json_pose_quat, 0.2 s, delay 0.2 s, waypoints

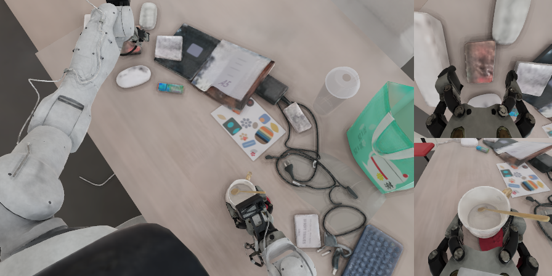R 360 56 51, 15 90 -40, 99 -17 0, 90. L 403 687 41, 23 34 -91, 83 -56 0, 101. Camera 200 10 1035, 18 24 -95, 79 -61 0
{"right": {"position": [0.360, 0.056, 0.051], "rotation": [0.354, -0.639, -0.540, -0.418], "gripper": 0.090}, "left": {"position": [0.403, 0.687, 0.041], "rotation": [0.097, -0.864, -0.459, -0.184], "gripper": 0.101}}

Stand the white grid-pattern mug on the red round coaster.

{"right": {"position": [0.362, 0.055, 0.056], "rotation": [0.354, -0.635, -0.539, -0.426], "gripper": 0.049}, "left": {"position": [0.402, 0.687, 0.041], "rotation": [0.097, -0.864, -0.458, -0.185]}}
